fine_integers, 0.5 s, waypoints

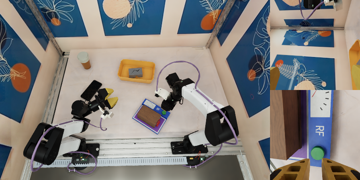R 216 -181 96, -1 29 -96, 80 -57 -19, 15. L 237 107 216, 44 -89 14, 6 -12 -99, 93. Camera -172 -12 961, 51 0 -86, -2 -100 -2
21598,-18139,9588,-25619,-12779,-1764,1509,23664,10684,21554,-4313,18119,-20836,9300

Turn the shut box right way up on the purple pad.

19366,-12702,13015,-25236,-12099,-6091,6942,23662,10683,21556,-4301,18114,-20830,9270
